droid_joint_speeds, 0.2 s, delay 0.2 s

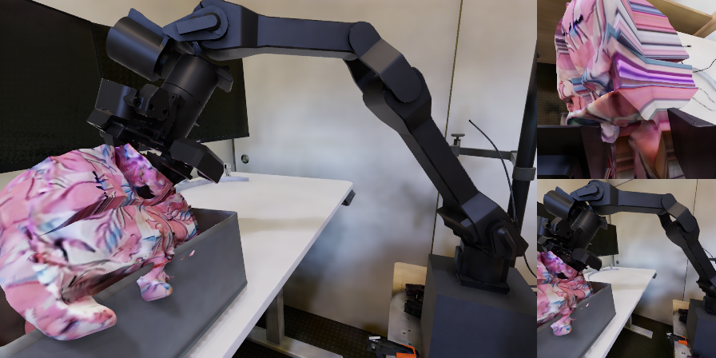R joints 30 128 132 -63 -22 -57, 438 324 200, 24 56 -79, 96 -2 27, 40. Camera 144 519 288, 43 -87 -23, -90 -44 -3

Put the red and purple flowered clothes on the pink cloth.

[0.00, -0.06, -0.14, 0.08, 0.01, -0.01, 0.74]
